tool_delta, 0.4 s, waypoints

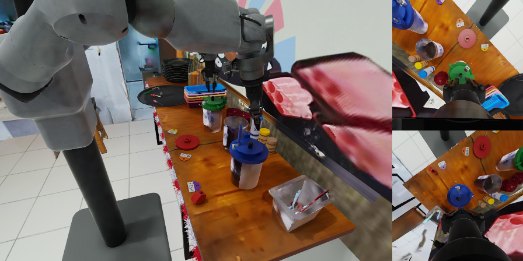R 206 341 556, 25 96 7, 24 -13 96, 0. L 77 358 964, 9 99 14, -87 1 49, 27. Camera 590, 0 53 85, 100 1 0

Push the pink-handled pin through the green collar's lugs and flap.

R500500500 L467648535499507455501
